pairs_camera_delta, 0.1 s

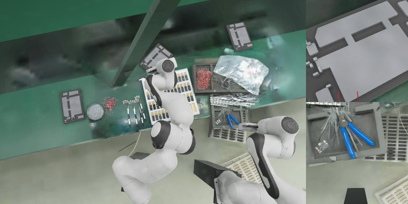R 546 150 1042, 1 21 98, 99 12 -3, 78. L 47 -236 1314, -12 -15 98, 93 -38 6, 21. Camera 1365, 1 -20 -98

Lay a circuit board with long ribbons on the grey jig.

L: position x=+11 y=-37 z=+15 rotation rx=-0.9 ry=+0.1 rz=+6.0 grip=-6
